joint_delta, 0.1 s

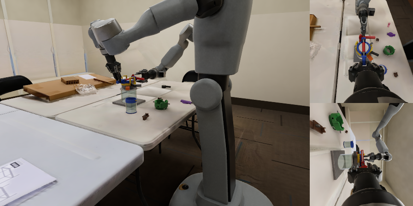R joints 6 57 -103 54 -44 38 75, 511 -67 153, 5 100 1, 2 -1 100, 39. L joints 6 -55 29 -78 5 36 87, 523 80 157, -6 -37 -93, -100 5 4, 18. Camera -246 975 371, 49 -82 -29, -86 -51 0

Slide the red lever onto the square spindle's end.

R501498500499502502499501 L500500500500500500500482
